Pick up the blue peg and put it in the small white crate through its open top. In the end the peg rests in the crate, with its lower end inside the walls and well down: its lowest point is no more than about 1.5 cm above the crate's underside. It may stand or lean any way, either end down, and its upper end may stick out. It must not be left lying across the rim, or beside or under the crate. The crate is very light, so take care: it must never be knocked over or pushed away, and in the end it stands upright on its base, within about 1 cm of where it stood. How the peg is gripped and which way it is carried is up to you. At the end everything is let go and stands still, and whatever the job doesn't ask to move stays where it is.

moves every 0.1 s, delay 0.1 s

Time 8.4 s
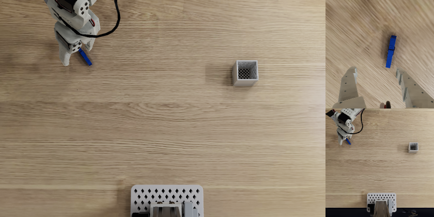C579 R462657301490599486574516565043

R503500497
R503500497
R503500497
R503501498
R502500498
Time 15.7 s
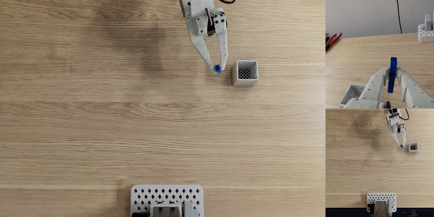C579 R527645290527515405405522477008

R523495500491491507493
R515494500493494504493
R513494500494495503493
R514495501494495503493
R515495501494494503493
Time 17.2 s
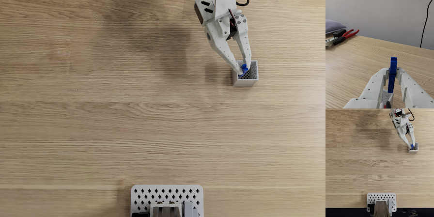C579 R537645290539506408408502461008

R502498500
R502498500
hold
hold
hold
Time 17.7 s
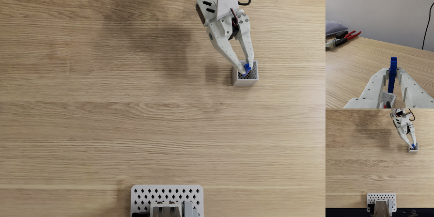C579 R538644290540505408408501460008

hold
R504502504500498500493
R508503508499496500493
R509507509500496500493
R508509508500496500493
R504514506
R502513503
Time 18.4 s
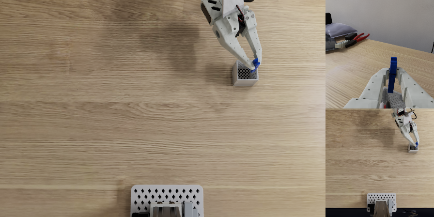C579 R542646293546503411411501454008

R500511501
R500505501
R500504501
R500507500
R500509500
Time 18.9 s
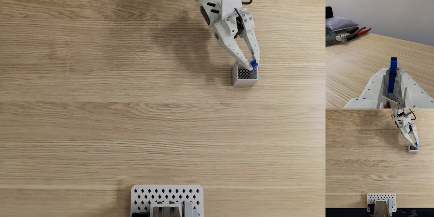C579 R542650293546505411411501454008

R500507500
R500504500
hold
hold
hold
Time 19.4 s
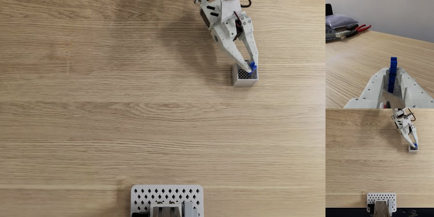C579 R542652293546505411411501454008

R500500501499500499514
R500500501499500499513
R499501500500500500510
hold
hold
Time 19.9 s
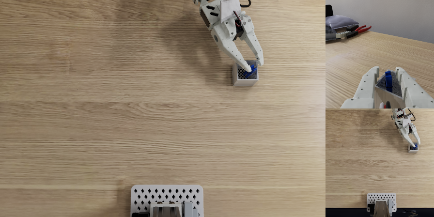C579 R542652293546504411411501454018

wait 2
R498487504504500502500
R496474507508500504500
R491473516512500506523
R487480523515500508523
R491491515509500505516
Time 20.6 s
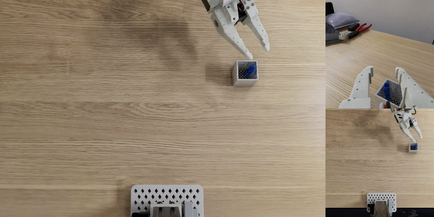C579 R539641299545520413411501454038

R497499505
R499504502
R499503501
R499502501
R499503501
R499503501
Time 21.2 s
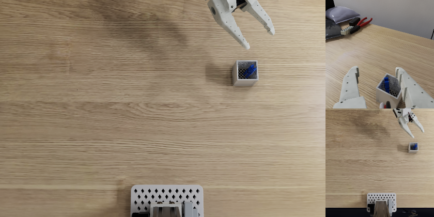C579 R539640300545522413411501454041

hold
hold
hold
hold
hold
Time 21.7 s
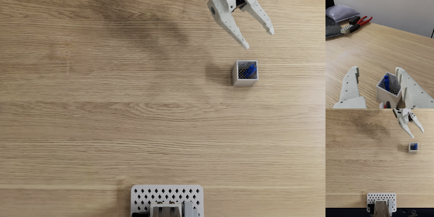C579 R539641300545522413411501454041

hold
hold
hold
hold
hold
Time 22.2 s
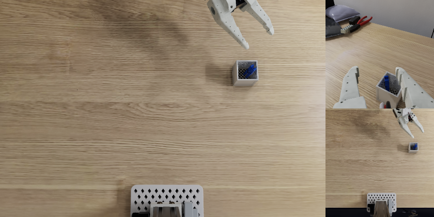C579 R539641300545522413411501454041

hold
hold
hold
hold
hold
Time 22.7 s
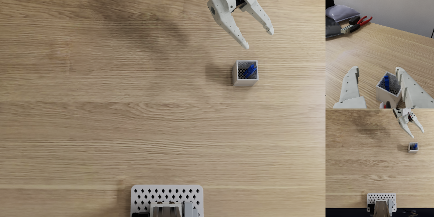C579 R539641300545522413411501454041

done
